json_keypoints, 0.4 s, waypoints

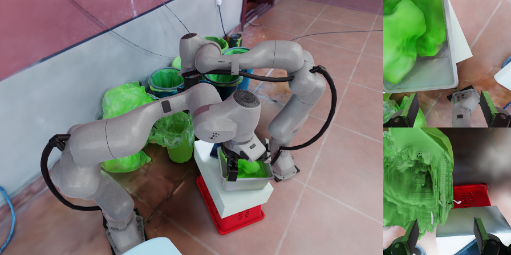R 247 -31 436, -13 2 -99, -16 -99 0, 79. L -204 43 511, 6 -2 -100, -86 50 -6, 88. Camera -581 374 1236, 62 -30 -72, -44 -90 0
{"right": {"points": [262.9, -33.6, 554.9, 254.6, 17.9, 435.9, 239.0, -80.3, 436.0]}, "left": {"points": [-210.5, 45.9, 631.2, -250.3, 70.4, 508.2, -157.5, 16.3, 514.5]}}

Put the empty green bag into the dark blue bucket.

{"right": {"points": [225.4, -84.9, 566.8, 180.1, -5.5, 474.3, 185.0, -100.8, 444.2]}, "left": {"points": [-143.8, 142.4, 650.2, -185.1, 176.4, 530.1, -101.7, 108.5, 530.4]}}
